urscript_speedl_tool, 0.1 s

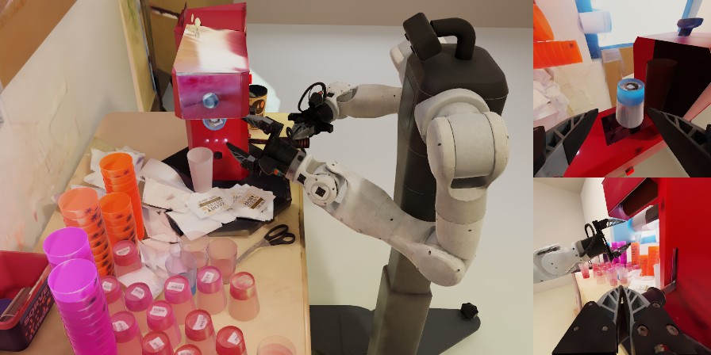R 77 788 1231, -59 2 -81, -80 6 59, 0. L -71 666 1071, -85 -33 41, 38 -92 5, 79. Camera 965, 0 60 80, 100 0 0

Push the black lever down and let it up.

speedl(in_tool([-0.047, 0.006, 0.004, -0.02, 0.10, -0.07]), a=5) # right
rq_move(255) # right
speedl(in_tool([0.000, 0.000, 0.000, 0.00, 0.00, 0.00]), a=5) # left
rq_move(0) # left
